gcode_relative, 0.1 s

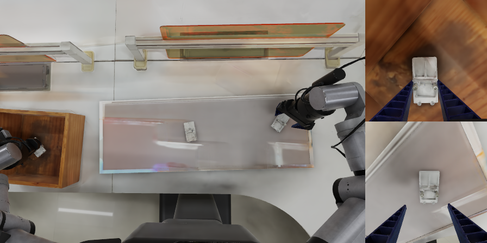R 364 -375 95, -11 8 -99, -58 -81 0, 77. L 245 691 39, 13 25 -96, 68 -73 -10, 44. Camera 304 3 1011, 6 4 -100, 0 -100 -4

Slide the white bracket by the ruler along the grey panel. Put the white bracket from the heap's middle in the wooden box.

T1 G91 G1 X0.3 Y-1.4 Z0.2 A0.3 B0.1 C-0.7 S78.3
T2 G91 G1 X-0.7 Y0.2 Z-2.8 A0.0 B0.0 C0.0 S0.0
